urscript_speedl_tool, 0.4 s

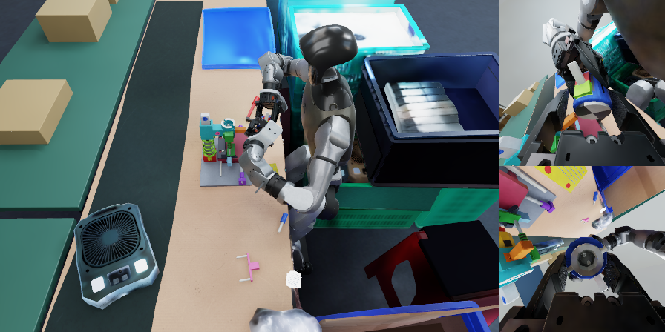R 52 748 748, -13 49 -86, 81 -44 -38, 46. L 52 744 745, 25 16 96, 77 57 -29, 56. Camera 948, 0 79 61, 100 0 0

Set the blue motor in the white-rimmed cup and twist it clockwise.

speedl(in_tool([0.001, -0.001, 0.000, 0.00, 0.00, 0.00]), a=5) # right
rq_move(251) # right
speedl(in_tool([-0.001, 0.001, -0.001, -0.01, -0.01, 0.00]), a=5) # left
rq_move(255) # left
